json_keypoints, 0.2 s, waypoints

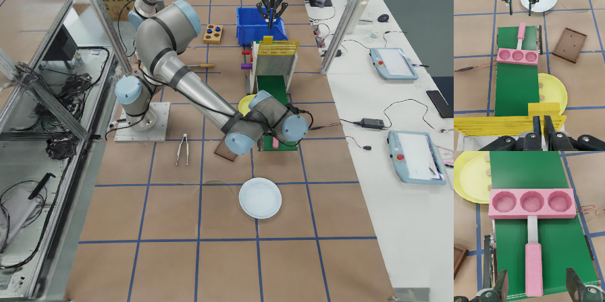R 651 -563 157, 6 50 -87, 99 -13 0, 62. L 617 -171 396, 0 -49 -87, -100 4 -2, 8. Camera 427 -1124 998, 0 50 -87, 100 -1 -1
{"right": {"points": [643.2, -622.3, 261.3, 610.1, -557.2, 157.6, 691.1, -567.8, 157.3]}, "left": {"points": [617.8, -111.5, 499.9, 603.6, -170.2, 395.3, 631.2, -171.2, 395.8]}}

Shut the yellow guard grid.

{"right": {"points": [643.4, -622.4, 261.1, 610.1, -557.2, 157.6, 691.1, -567.8, 157.1]}, "left": {"points": [603.6, -150.5, 506.1, 591.8, -206.4, 399.7, 619.6, -207.1, 400.7]}}
